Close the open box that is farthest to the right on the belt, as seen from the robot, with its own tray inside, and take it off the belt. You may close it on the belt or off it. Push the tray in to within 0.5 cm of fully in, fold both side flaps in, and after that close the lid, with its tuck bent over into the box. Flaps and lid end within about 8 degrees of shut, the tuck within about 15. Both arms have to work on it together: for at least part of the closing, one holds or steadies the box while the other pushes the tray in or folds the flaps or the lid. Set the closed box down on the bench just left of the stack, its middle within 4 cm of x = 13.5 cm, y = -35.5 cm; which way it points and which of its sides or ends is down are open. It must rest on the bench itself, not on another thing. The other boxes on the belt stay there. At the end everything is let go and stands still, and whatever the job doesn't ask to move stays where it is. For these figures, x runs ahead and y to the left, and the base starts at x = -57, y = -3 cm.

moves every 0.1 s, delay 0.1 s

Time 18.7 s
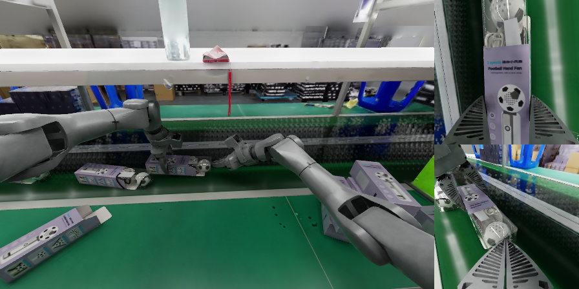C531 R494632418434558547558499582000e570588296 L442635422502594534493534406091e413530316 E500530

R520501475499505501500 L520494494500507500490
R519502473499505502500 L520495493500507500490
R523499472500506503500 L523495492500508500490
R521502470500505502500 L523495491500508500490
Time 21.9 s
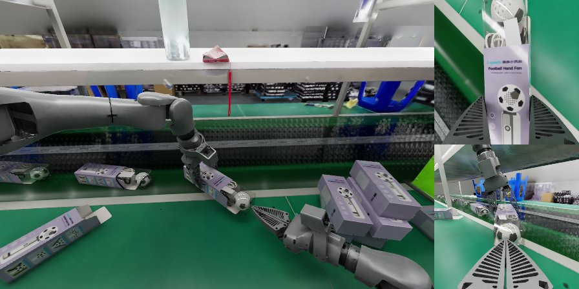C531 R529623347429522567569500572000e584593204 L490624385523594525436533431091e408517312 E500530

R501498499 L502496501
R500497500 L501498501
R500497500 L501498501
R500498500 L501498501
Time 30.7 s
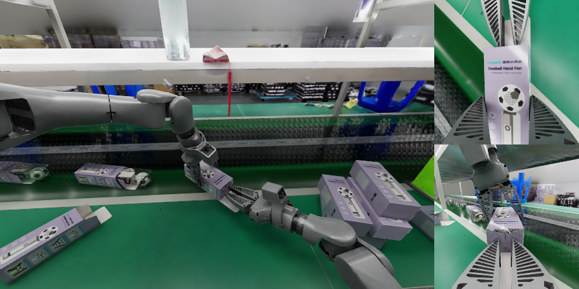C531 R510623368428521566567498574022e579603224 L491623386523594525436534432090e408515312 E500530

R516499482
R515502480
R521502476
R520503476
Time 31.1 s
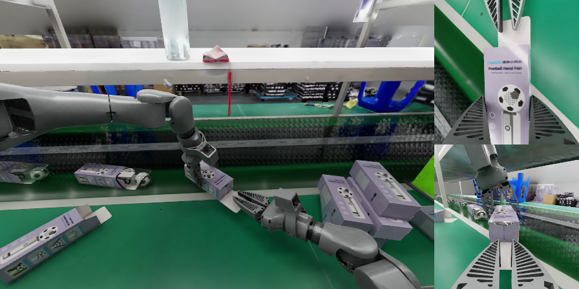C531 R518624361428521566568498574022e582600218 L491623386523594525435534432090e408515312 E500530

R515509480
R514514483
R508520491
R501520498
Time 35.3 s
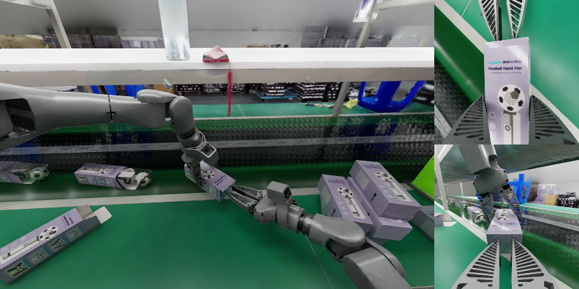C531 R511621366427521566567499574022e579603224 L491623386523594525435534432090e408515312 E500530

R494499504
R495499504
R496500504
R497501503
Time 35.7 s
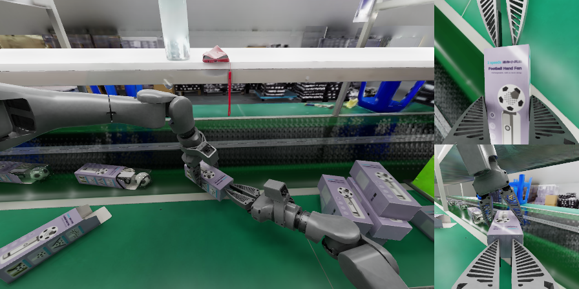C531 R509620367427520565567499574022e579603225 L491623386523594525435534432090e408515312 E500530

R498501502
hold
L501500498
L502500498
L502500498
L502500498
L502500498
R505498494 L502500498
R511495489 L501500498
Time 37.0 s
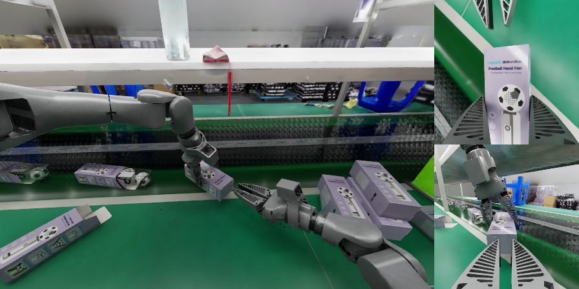C531 R517615363428520566567498574022e582601221 L491623386523594525435534432090e409515312 E500530

R524483500500502500500 L503500497500501500490
R525482502 L503500497e502493500
R524481503499504501500 L505500495500503500490e503492500
R526479506499506501500 L509496496501505500490
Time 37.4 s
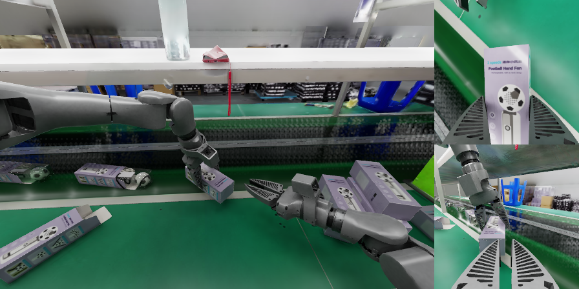C531 R528609363430521568569498572022e585600219 L492624384523594524434534432090e409514312 E500530

R525479506500507501500 L510497494501505500490
R526480506500508501500 L511499492501506500490
R527480507500509501500 L512499491501507500490
R527481507500509501500 L513499491500507500490
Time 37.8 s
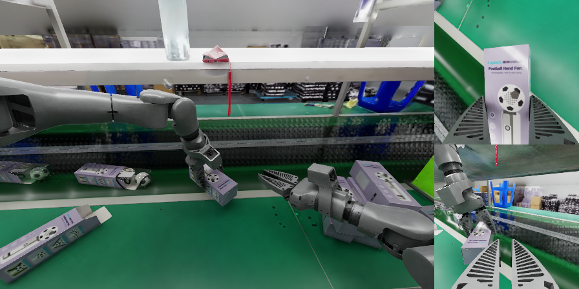C531 R539601367438520575577498564022e585599219 L496623380525594522429534438090e410513313 E500530

R529483506500508502500 L514499491500507500490
R531485505500508502500 L515499490501507500490
R531487505500508501500 L516499490501507500490
R531489504500508501500 L520500488500508500490
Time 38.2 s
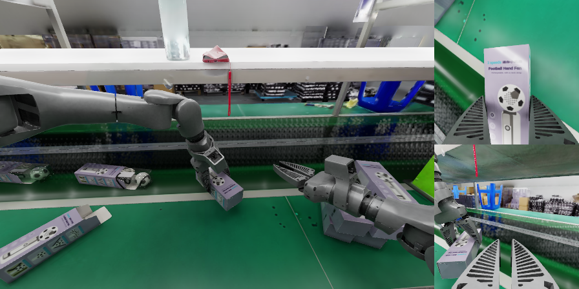C531 R552594370447520583584498554022e584599218 L502623376528594520424534445090e412513314 E500530

R533490504500508501500 L523500488500509500490
R533491504500508501500 L524501487500510501490
R533492504501508501500 L526502486501510501490
R533492504501508501500 L528503486501510500490
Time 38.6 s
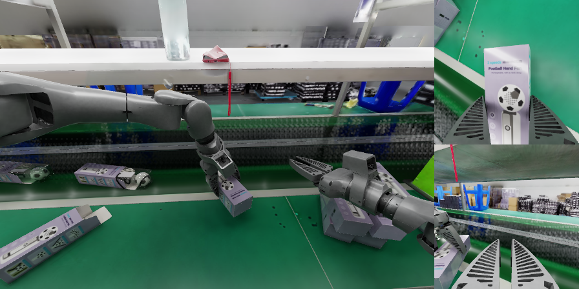C531 R567590372457519588590498544022e583600218 L511623370530594515417534455090e416513316 E500530

R533492504500508502500 L529503485500510500490
R533492504500508502500 L532503486500511500490
R533491505501508501500 L534503485500511500490
R532491505501508501500 L533504485500511500490
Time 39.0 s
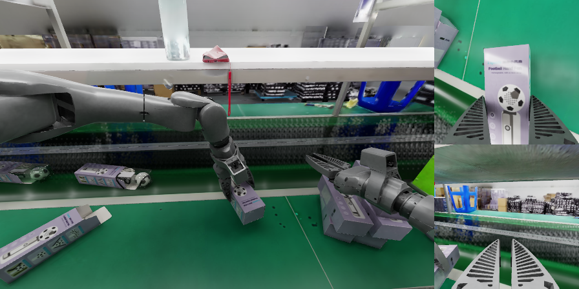C531 R581588373468519593595499533022e582600219 L523624364532594511412534467090e424514320 E500530

R530492504500507501500 L533504485500511500490
R529493504500507501500 L534504486500511500490
R528494504501507501500 L535505487500511500490
R524494503501506501500 L535506488500510500490
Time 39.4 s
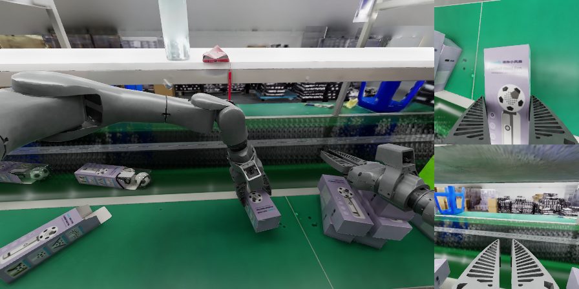C531 R594585375478518596597499522022e582601222 L536626358533594505408534481090e434515323 E500530

R523495503500505501500 L535506489500510500490
R520495503500504501500 L534505490500509500490
R516496502501503501500 L535506492500509500490
R512496501501503501500 L536508493501509500490
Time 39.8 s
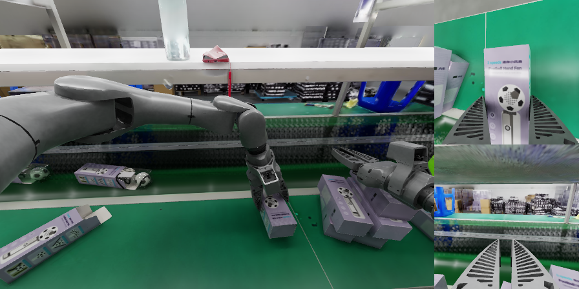C531 R603584376485518597599499515022e582602224 L550628354534594500406534492090e447518325 E500530

R508496501 L526506495501506500490
R506496501 L525506496500505500490
R505497501500501501500 L527507498500505500490
R504498501 L524507497500505500490
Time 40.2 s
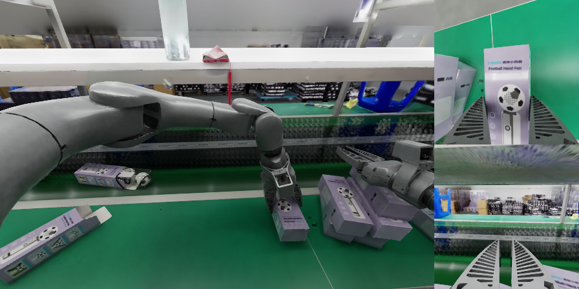C531 R607583376488517598599499513022e583602225 L561630352533594497406534501090e459520325 E500530

R503498500 L519508497500504500490
R502497500 L516508499
L514508499
R500499501 L511507500500502500490
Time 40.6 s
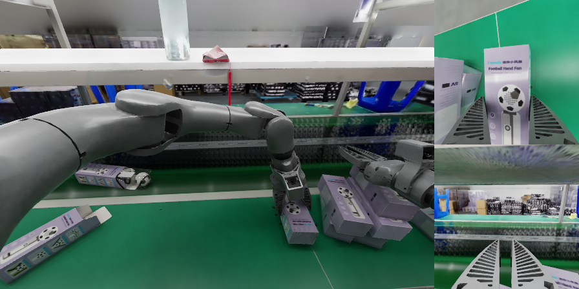C531 R609582376488517598599500512022e583602225 L568633351533594496406534504090e469523323 E500530

R500499500500500500500 L508506500
L505504500
L503504500
L502505501
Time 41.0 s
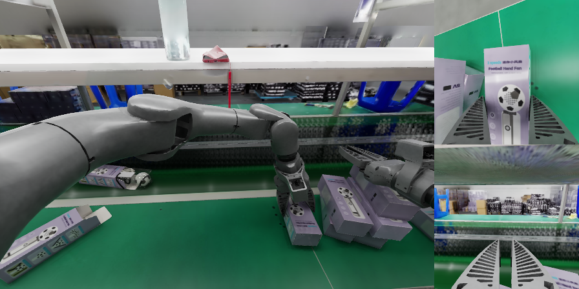C531 R609582376489517598599500512022e583602226 L571635351533594495406534506090e474524321 E500530

L502506501
L502506501
L502506501
L502505501
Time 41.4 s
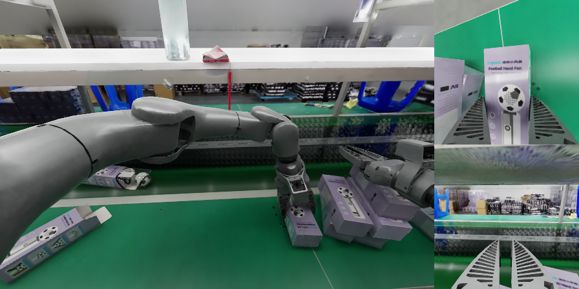C531 R609582376489517598599500512022e583602226 L572636351533594495406534506090e475525321 E500530

L501503501
L500502501
L499502501
L499501501
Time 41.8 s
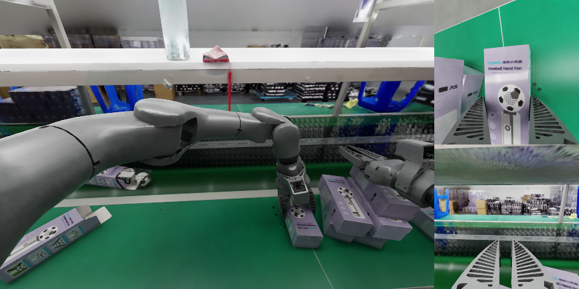C531 R609582376488517598599500512022e583602226 L573637351533594495406534506090e476526320 E500530

hold
hold
hold
L500500501501500500514
L500500501501500500514
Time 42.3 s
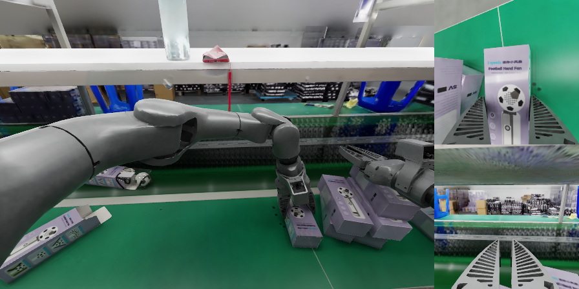C531 R609582376488517598599500512022e583602226 L572637351533594495406534506091e476526320 E500530

L500500501500500500511
hold
hold
hold
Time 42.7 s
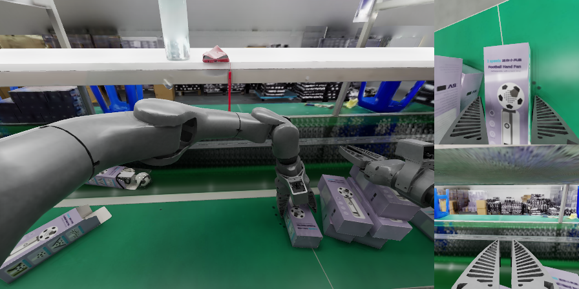C531 R609582376488517598599500512022e583602226 L572637352533594495406534506102e476526320 E500530

hold
L497492500
L494483500
L489471503
L485464505
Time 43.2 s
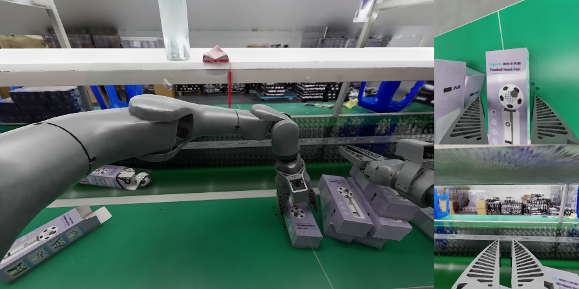C531 R609582376488517598599500512022e583602226 L571633350533594495406534507102e472523321 E500530

L478462506
L473463506
L482478506
L493492505
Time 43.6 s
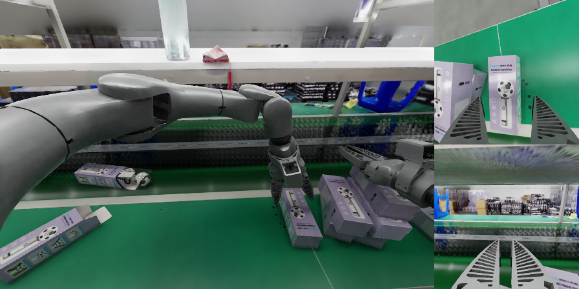C531 R609582376488517598599500512022e583602226 L563620351533594495406534507102e463516324 E500530

L498498501
hold
hold
hold
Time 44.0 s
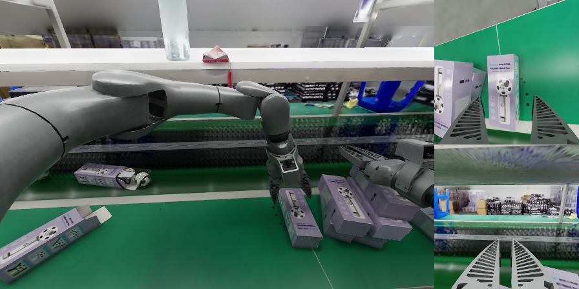C531 R609582376488517598599500512022e583602226 L562619352533594495406534507102e461515324 E500530

hold
hold
hold
hold
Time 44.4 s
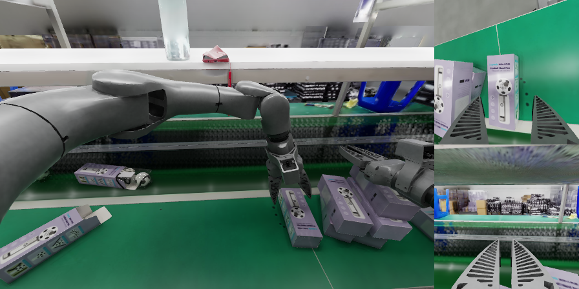C531 R609582376488517598599500512022e583602226 L562619352533594495406534507102e461515324 E500530

hold
hold
hold
hold
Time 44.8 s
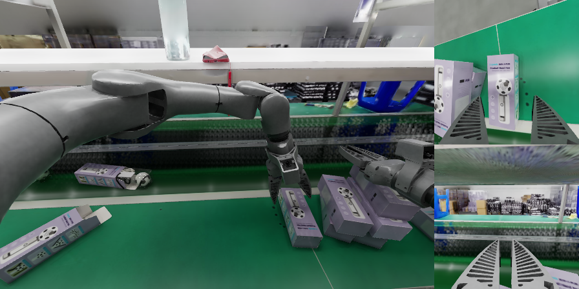C531 R609582376488517598599500512022e583602226 L562619352533594495406534507102e461515324 E500530

hold
hold
hold
hold
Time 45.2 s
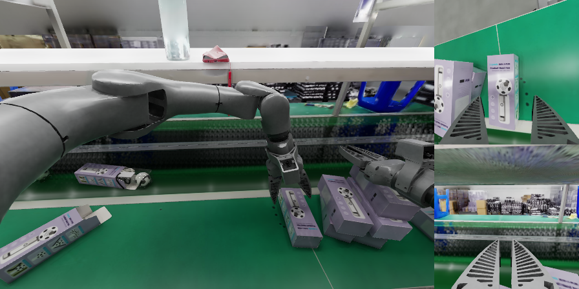C531 R609582376488517598599500512022e583602226 L562619352533594495406534507102e461515324 E500530

done
